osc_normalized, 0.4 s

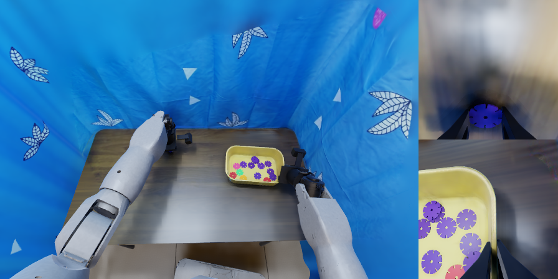R 552 -172 61, 65 17 -74, 10 -98 -14, 6. L 582 327 12, 0 0 -100, -97 -25 0, 30. Base. Head 10 58. Camera 147 69 844, 53 9 -84, 18 -98 0

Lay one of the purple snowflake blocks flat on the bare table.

[0.004, -0.021, 0.005, -0.001, 0.005, -0.022, 0.92, 0.000, 0.000, 0.000, -0.002, -0.003, 0.000, 0.45, 0.000, 0.000, 0.000, 0.000, 0.000]
